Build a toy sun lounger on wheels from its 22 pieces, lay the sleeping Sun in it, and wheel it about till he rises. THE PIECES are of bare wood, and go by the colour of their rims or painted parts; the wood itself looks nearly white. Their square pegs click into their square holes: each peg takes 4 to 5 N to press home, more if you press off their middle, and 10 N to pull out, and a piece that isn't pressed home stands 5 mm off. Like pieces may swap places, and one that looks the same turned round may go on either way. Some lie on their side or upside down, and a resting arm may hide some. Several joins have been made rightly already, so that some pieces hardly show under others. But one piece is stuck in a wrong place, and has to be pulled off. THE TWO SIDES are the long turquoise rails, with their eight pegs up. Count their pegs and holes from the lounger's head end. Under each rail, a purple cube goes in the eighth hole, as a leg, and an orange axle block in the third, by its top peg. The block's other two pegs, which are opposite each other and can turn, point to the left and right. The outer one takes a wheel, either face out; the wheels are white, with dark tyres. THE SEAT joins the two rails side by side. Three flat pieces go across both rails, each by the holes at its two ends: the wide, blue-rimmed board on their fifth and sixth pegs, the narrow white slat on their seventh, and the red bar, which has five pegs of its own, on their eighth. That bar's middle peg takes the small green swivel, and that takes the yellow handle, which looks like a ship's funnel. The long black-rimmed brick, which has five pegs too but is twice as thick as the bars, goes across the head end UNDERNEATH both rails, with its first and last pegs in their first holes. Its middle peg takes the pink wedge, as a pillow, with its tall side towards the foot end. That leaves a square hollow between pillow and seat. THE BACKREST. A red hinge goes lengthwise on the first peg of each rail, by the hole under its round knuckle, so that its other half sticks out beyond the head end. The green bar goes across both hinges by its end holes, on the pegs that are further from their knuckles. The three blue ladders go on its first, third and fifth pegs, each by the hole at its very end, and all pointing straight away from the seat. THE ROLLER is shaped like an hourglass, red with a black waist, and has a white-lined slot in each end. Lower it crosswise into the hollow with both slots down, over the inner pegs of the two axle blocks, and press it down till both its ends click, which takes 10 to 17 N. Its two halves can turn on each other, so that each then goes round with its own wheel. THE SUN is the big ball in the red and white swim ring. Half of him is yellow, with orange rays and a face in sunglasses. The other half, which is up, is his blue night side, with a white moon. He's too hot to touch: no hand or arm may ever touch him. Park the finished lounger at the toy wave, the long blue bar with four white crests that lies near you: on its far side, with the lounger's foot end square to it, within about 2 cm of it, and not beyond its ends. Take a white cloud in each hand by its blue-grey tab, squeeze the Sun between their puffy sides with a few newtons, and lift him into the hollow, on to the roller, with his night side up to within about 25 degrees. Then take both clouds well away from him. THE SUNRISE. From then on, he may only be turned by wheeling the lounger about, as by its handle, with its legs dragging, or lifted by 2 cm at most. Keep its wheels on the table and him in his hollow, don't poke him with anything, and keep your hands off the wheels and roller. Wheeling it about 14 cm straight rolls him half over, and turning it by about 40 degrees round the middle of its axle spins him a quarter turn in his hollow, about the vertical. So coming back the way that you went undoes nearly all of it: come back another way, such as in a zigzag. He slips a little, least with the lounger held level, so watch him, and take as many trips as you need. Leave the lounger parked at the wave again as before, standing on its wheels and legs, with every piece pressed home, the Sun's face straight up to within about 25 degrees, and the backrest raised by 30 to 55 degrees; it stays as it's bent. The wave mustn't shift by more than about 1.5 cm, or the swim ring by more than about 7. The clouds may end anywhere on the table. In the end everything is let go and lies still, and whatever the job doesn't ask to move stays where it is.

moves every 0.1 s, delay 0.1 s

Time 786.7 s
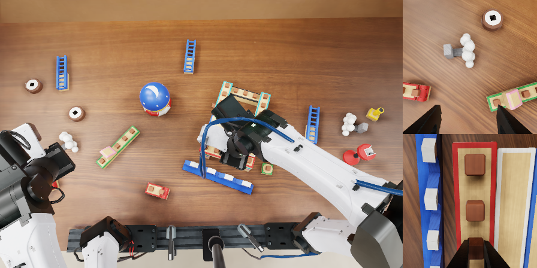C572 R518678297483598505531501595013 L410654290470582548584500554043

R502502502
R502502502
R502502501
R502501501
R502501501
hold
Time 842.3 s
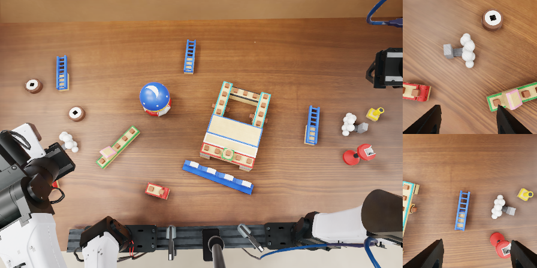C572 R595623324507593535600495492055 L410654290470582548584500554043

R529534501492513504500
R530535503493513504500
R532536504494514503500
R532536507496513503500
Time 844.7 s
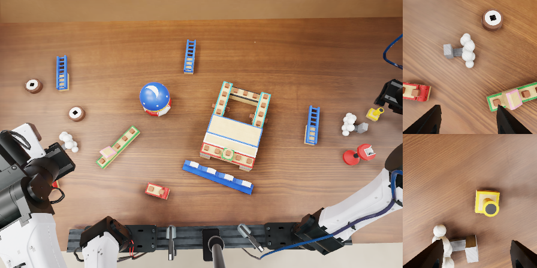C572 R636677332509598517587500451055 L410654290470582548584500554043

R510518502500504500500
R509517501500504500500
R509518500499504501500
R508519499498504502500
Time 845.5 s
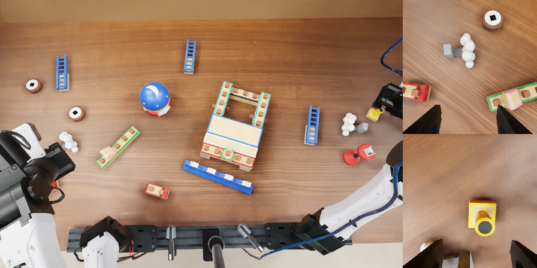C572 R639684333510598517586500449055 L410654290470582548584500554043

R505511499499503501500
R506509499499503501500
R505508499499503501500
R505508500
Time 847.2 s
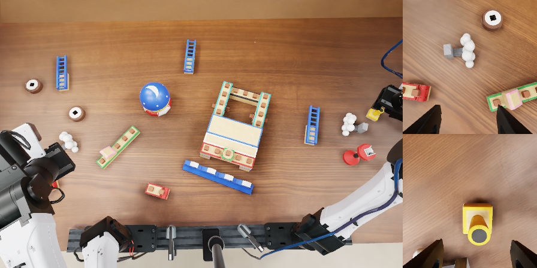C572 R641687333509598516585500447055 L410654290470582548584500554043

R499521496497501502500
R495524494496500503500
R495521497497499502500
R494519497
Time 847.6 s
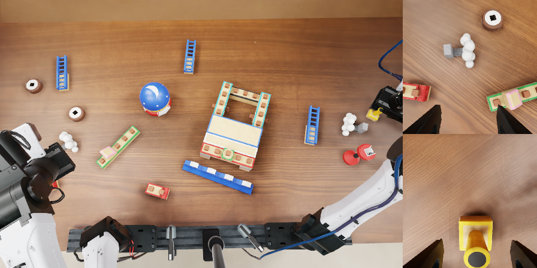C572 R642691334510598516584500446055 L410654290470582548584500554043

R493519495497499502500
R492518495497499502500
R491518494497499503500
R490519493497499503500
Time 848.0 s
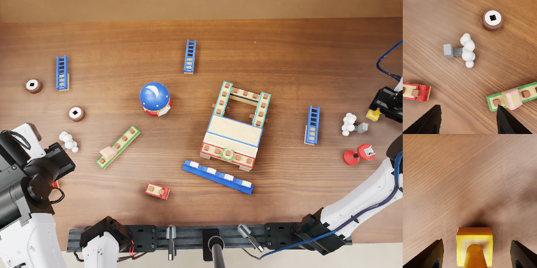C572 R643694335511598517584500446055 L410654290470582548584500554043

R491515495497499502500
R493511496498499502500
R493508497
R493507496
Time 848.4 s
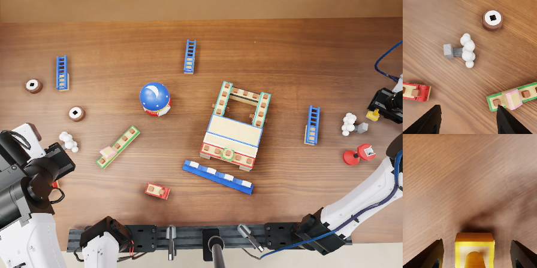C572 R643696336511598517584500446055 L410654290470582548584500554043

R492507496
R492507496
R492507496
R492507496
R493507496
R494506496
R496504498
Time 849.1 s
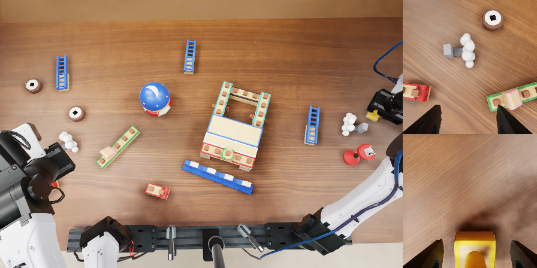C572 R643697335510598516584500446055 L410654290470582548584500554043

R498502499
hold
R500500500500500500460
R500500500500500500460
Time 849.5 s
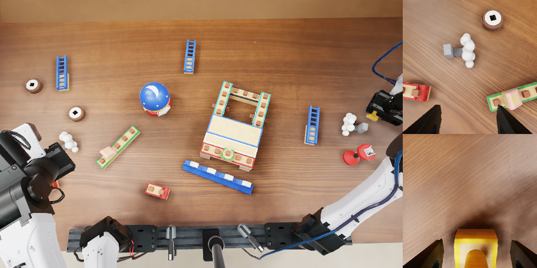C572 R642698334509598515584500446045 L410654290470582548584500554043

R500500500500500500467
R500500500500500500471
R500500500500500500471
R500500500500500500471
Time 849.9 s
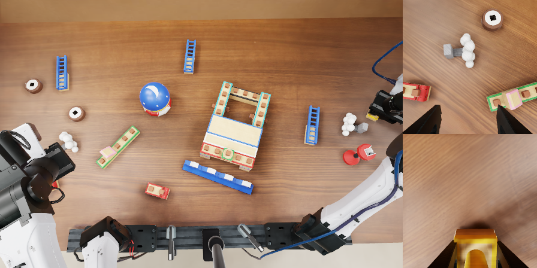C572 R642698334509598515584500446031 L410654290470582548584500554043

R500495500
R499490500
R500482500
R501473500
R503467502
R506461507504500497490
R508462511506500495490
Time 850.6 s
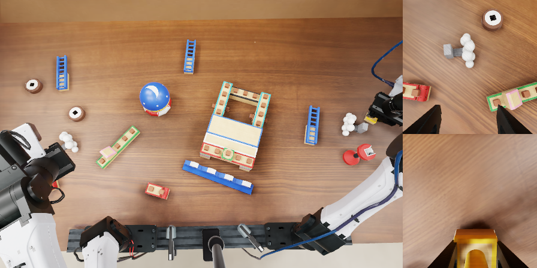C572 R640697331505599510584501446031 L410654290470582548584500554043

R509466512507500494490
R508469509506500495490
R507470508506500495490
R507470509506500495490
R507470509506500495490
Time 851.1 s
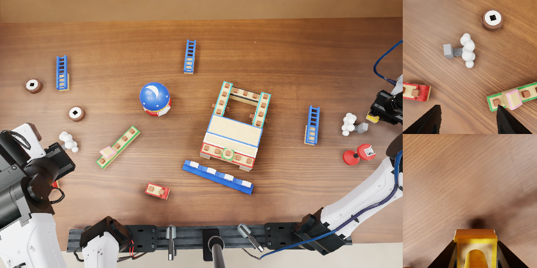C572 R640695332506599510584501446031 L410654290470582548584500554043

R507473508505500496490
R505483506503500497490
R502494502
R499502499
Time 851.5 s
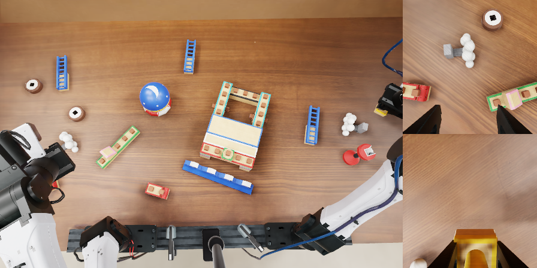C572 R642687334510598516584500446031 L410654290470582548584500554043

R499503499
R499503499
R500503499
R500503499
R500503500
R500503500
R500503499
R500503499
R500503500
R487500505500496500490
R474497511500491501490
R462494515500487501490
R454491515500485501490
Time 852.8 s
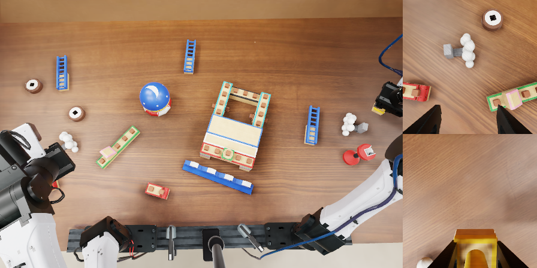C572 R639687337509598516586500449031 L410654290470582548584500554043

R453488511500484500490
R467489505500488500490
R467489503500488500490
R462491502499487501490
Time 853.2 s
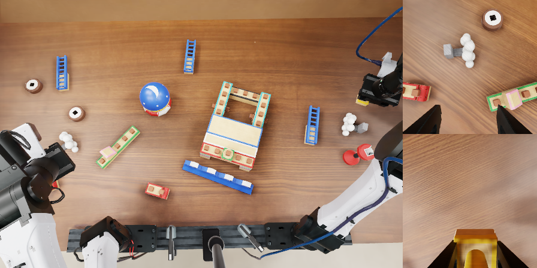C572 R626685342508598517593499462031 L410654290470582548584500554043

R456491502499485501490
R464492502500487501490
R464491500500487501490
R461491498500486501490
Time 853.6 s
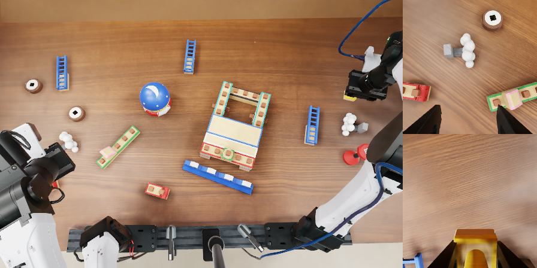C572 R615682345506598517597499474031 L410654290470582548584500554043

R455491498500484501490
R463492498500487501490
R462493496500487501490
R460494494500486502490
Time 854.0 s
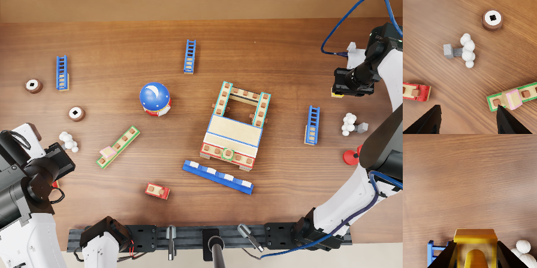C572 R604679346504598518599498487031 L410654290470582548584500554043

R455492493499484502490
R463493494500487502490
R463493493500486502490
R460494489500485502490
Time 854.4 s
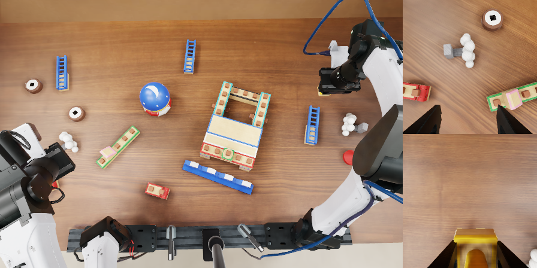C572 R593677346502598518600498500031 L410654290470582548584500554043

R456493488500483502490
R463494490500486502490
R464495488500486502490
R462496484499485502490
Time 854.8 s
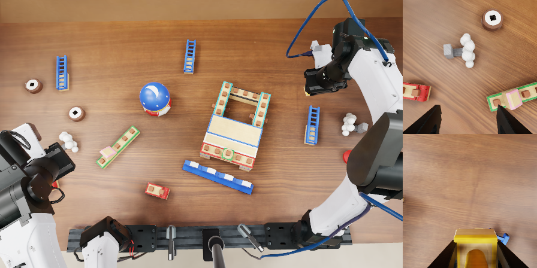C572 R580675345499598519599498516031 L410654290470582548584500554043

R457495482499483502490
R465495486499486502490
R466495483499486502490
R464497480499485502490
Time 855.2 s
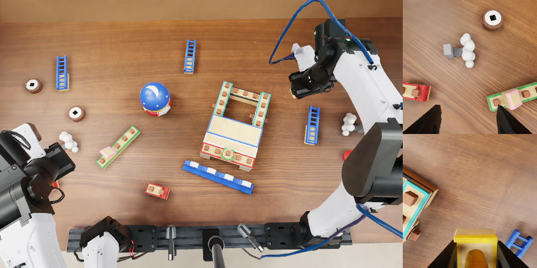C572 R570673343497598518596498528031 L410654290470582548584500554043

R460496477499483502490
R455495475499481502490
R457495473499481502490
R460496472498482502490
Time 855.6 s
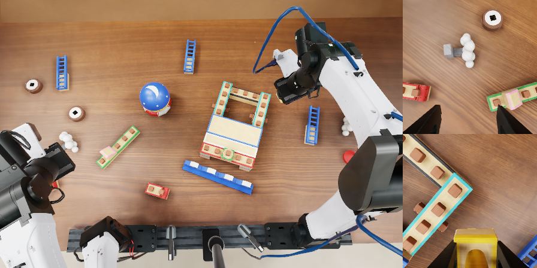C572 R558671338494598518590497543031 L410654290470582548584500554043

R461497470498481502490
R462497468499481502490
R464498468498481502490
R465498466498481502490
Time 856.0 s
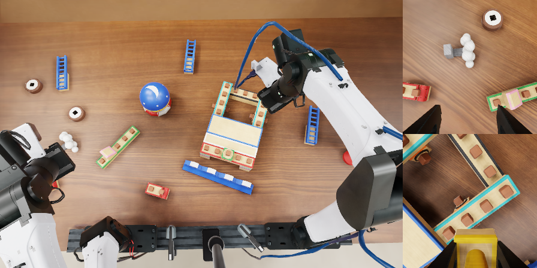C572 R545668331491598516580497559031 L410654290470582548584500554043

R466499465498481502490
R469500465498482502490
R471499463498481502490
R472499461498480502490
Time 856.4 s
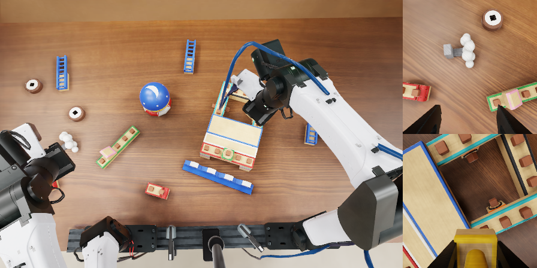C572 R535667322488598515568497573031 L410654290470582548584500554043

R475500462498482501490
R476501461498481501490
R479502461498482501490
R481503463497483501490
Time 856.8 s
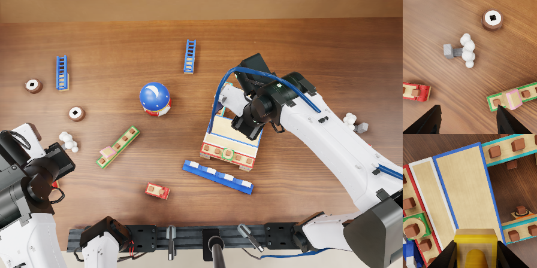C572 R526665313485598513553497585031 L410654290470582548584500554043

R488503473497488501490
R492505476497489501490
R494507476497490501490
R493506475497490501490
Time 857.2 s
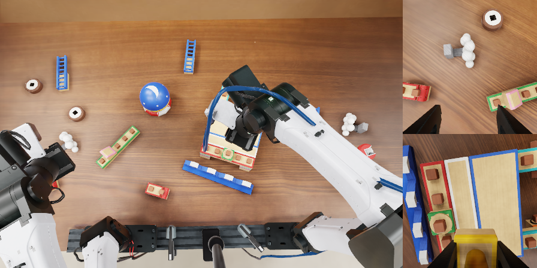C572 R521664306484598511543497590031 L410654290470582548584500554043

R493505477497491501490
R495506480497492501490
R496508482497493501490
R498510483497494501490
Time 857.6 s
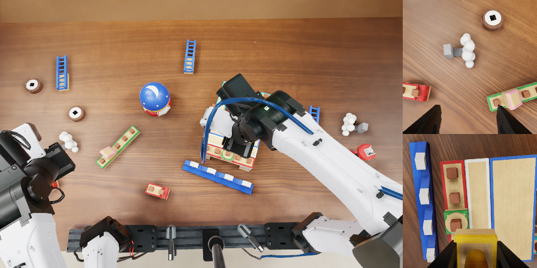C572 R519665302483598510536497593031 L410654290470582548584500554043

R497511484497494501490
R497511485498494502490
R497509488498495502490
R498506489498496502490
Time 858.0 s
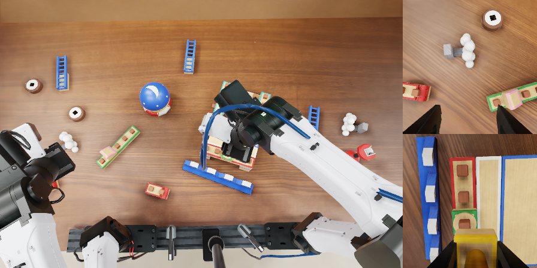C572 R519667299484598508533497594031 L410654290470582548584500554043

R498505491498496502490
R498505492498497502490
R499505492498497502490
R499505492498497502490
R499503493498497501490
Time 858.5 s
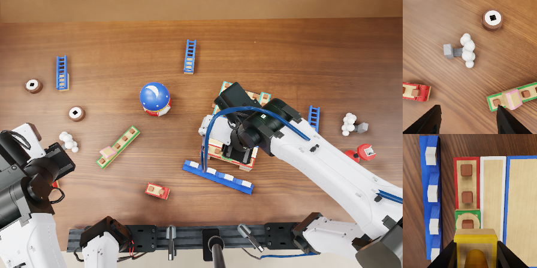C572 R519667298483598508532498595031 L410654290470582548584500554043

R499502496
R499501498
hold
hold
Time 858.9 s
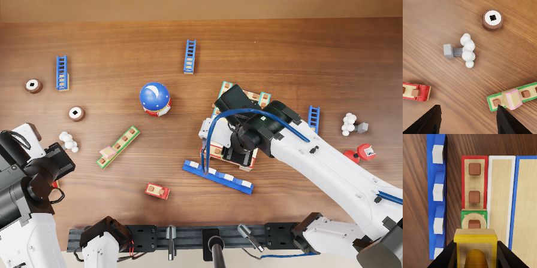C572 R518668297482598506530500596031 L410654290470582548584500554043

hold
R500505500500503500490
R500509500500504500490
R501509499500504499490
R502508500499506499490
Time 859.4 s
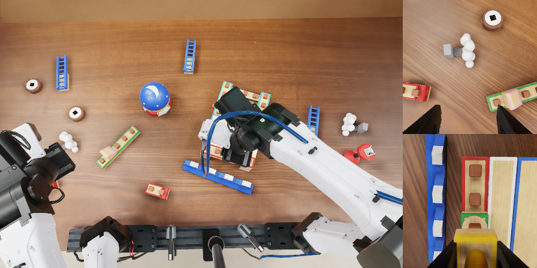C572 R518670297481598506530500596031 L410654290470582548584500554043

R501508501500506499490
R502509502500507499490
R502509501500507499490
R503509501500507498490
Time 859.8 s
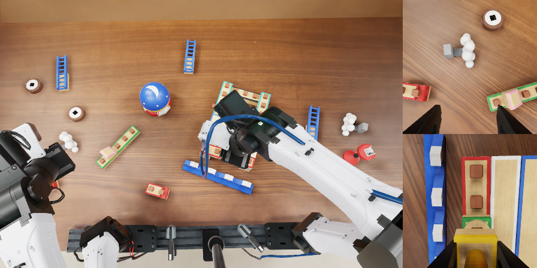C572 R517672297481598507532500595031 L410654290470582548584500554043

R503509501500507498490
R503506502500506498490
R504504503500505498490
R503502503500504498490
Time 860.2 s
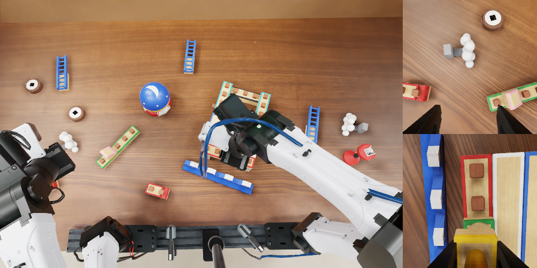C572 R517674296481598507535500594031 L410654290470582548584500554043

R503502503500503498490
R503502503500503498490
R503502503500503498490
R503502503500503498490
R502502503500502498490
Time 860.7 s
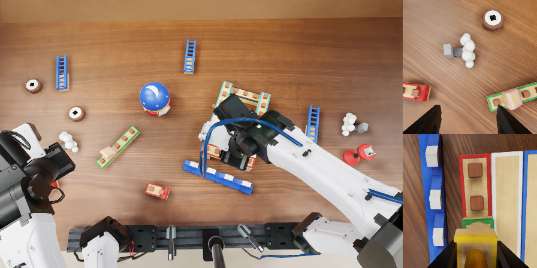C572 R518674296481598507536500593031 L410654290470582548584500554043

R502502502
R501502502
hold
hold
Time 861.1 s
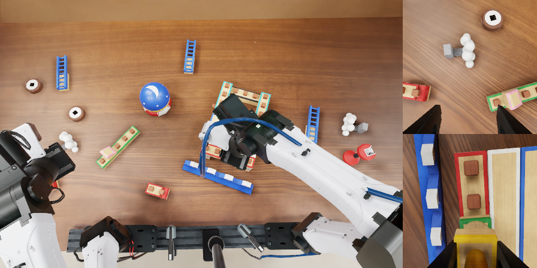C572 R518675297483598508537499593031 L410654290470582548584500554043

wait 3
R499498500
R499498500
R499498501
R499498501
R500497502501501501490
R500496504
R500496503
R499496503
R500497502
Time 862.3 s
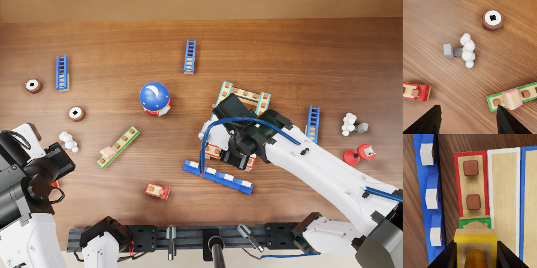C572 R518675297483598508537499593031 L410654290470582548584500554043

R500497502
R500498502
R500498502
R500498502
R500498502
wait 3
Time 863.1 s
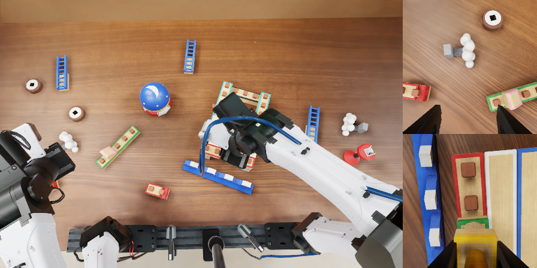C572 R518674297482598508538499593031 L410654290470582548584500554043

hold
R500500499
R501501498
R501501498
R501500498
R501500498
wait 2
R501501498
R501501498
R501502498
R501503498
R501503498
R501503498
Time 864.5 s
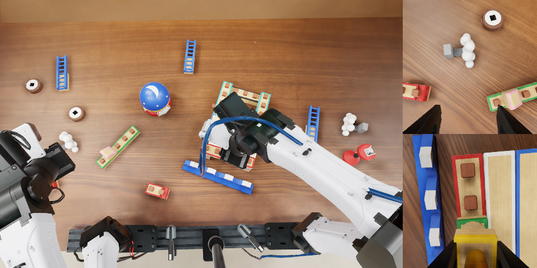C572 R518674297482598509538499593031 L410654290470582548584500554043

R501502499
hold
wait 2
R499502500
R498503499499499499490
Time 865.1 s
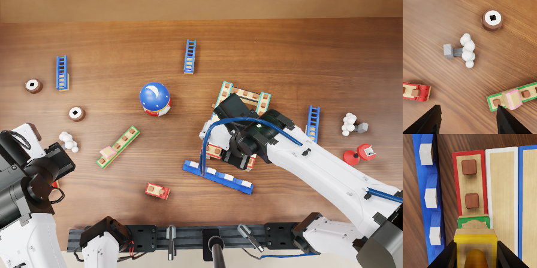C572 R518674297482598508538499592031 L410654290470582548584500554043

R499504499
R500505499498499498490
R500506498497499498490
R500507498497499498490
R500507498497499498490
R500507498497499498490
R500507498497499498490
R500507498497499498490
R500505498
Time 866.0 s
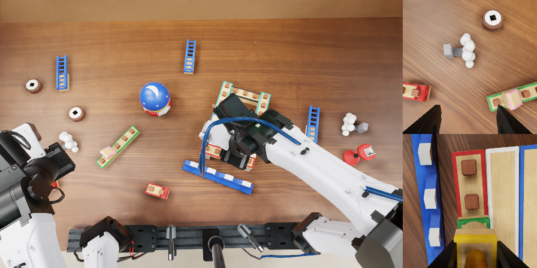C572 R518675297483598508538499592031 L410654290470582548584500554043

R500505498
R499505498
R499505498
R500505499
R500505499
R500505499
R500505498
R500505498
R500505498
R500502499
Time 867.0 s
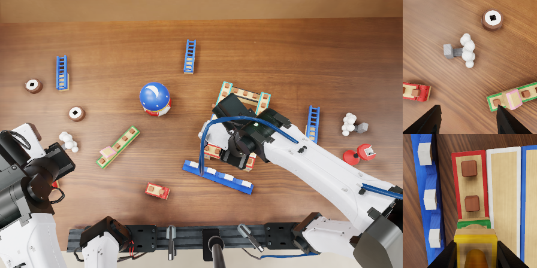C572 R518676297483598506538500593031 L410654290470582548584500554043

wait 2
R499502500501500501490
R499505499502500501490
R500506498
R502508498
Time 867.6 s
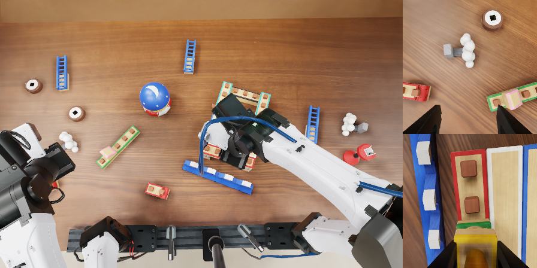C572 R518677297483598506538501593031 L410654290470582548584500554043

R503509497
R503507497
R503507497
R503507497
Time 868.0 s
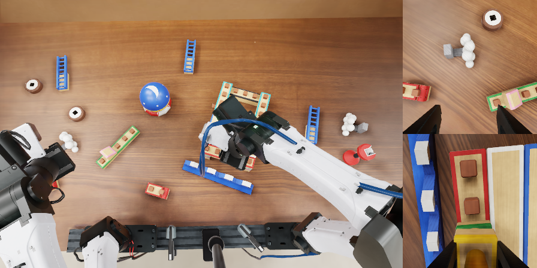C572 R518678297483598507538500593031 L410654290470582548584500554043

R503507497
R503507497
R503507497
R503507497
R503507497
R503507497
R503507497
R503507497
R503507497
R503507497
R503507497
R502503498
R502500499
R502500500500500500518
R501500500501500500518
R500500500501500500515
hold
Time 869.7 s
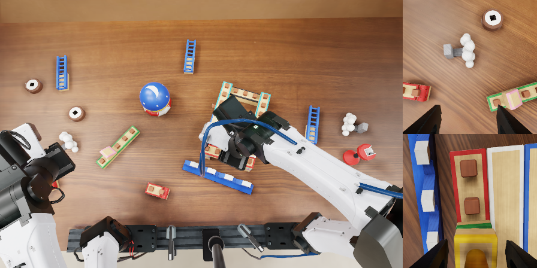C572 R518678297483598507538500593048 L410654290470582548584500554043

hold
hold
hold
hold
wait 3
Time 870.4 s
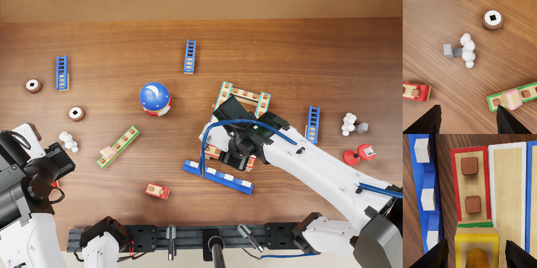C572 R519678297483598507538500593048 L410654290470582548584500554043

R500498501
hold
hold
hold
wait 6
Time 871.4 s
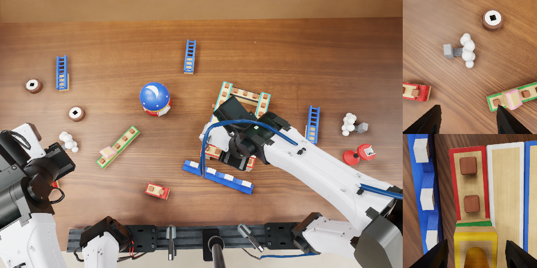C572 R519678297483598508538499592048 L410654290470582548584500554043

hold
R501494500
R502488500
R503479500
R501470502
R497463506
R496460508503500503500
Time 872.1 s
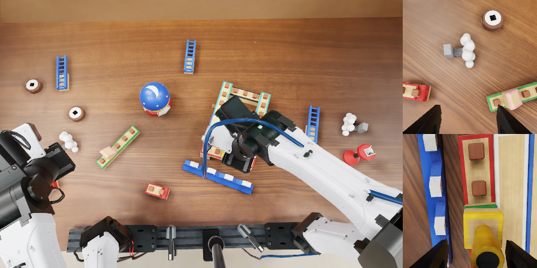C572 R521673294485599505538501592048 L410654290470582548584500554043

R488467506503499503500
R480474504503498503500
R470490501503498503509
R462503498502498503508
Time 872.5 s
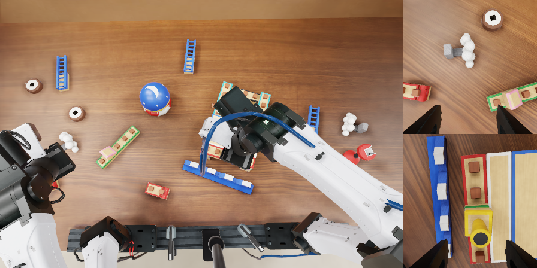C572 R517664295482598508536499593050 L410654290470582548584500554043

R469510499501500502500
R469514497500501502500
R467516493500501502500
R466521489499500501500
